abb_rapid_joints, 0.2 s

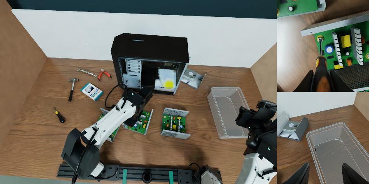R joints -41 55 52 -28 -23 -11, 274 -408 286, 85 -23 -47, -28 -96 -5, 39. L joints -36 95 78 -75 -6 -95, 246 103 151, 4 12 -99, 88 -48 -2, 19. Camera 6 48 870, 50 3 -87, 6 -100 0
T_ROB_R: MoveAbsJ [-41.2,54.6,51.8,-28.3,-23.3,-10.7], vmax, fine, tool0;
T_ROB_R: g_MoveTo 38.5;
T_ROB_L: MoveAbsJ [-35.5,95.2,78.0,-75.1,-6.4,-95.5], vmax, fine, tool0;
T_ROB_L: g_MoveTo 19.4;

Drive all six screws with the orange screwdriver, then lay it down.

T_ROB_R: g_MoveTo 39.3;
T_ROB_L: MoveAbsJ [-35.6,95.4,77.3,-74.4,-6.4,-95.3], vmax, fine, tool0;
T_ROB_L: g_MoveTo 0.0;
